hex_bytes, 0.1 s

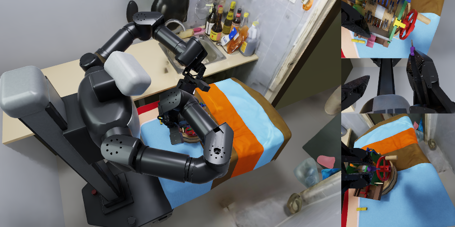R 79 903 559, 39 88 29, -91 42 -6, 13. L 22 909 663, -40 78 -48, -76 -57 -31, 92. Camera 1146, 0 82 57, 100 0 0

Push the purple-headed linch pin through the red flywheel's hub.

81380385A800800800FFF800800800800800800000
